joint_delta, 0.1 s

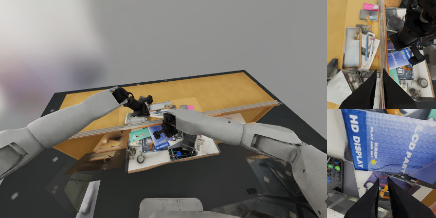R joints -56 -26 86 88 21 -33 75, 511 25 17, -2 3 -100, 86 51 0, 20. L joints 57 55 -73 -95 30 30 51, 587 154 159, 8 -57 -82, -99 -14 0, 15. Torso joints -343. Base. Camera 160 59 727, 63 0 -77, 0 -100 0

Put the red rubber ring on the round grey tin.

R500497500511500491504495 L500500500500500500500499 B500500500
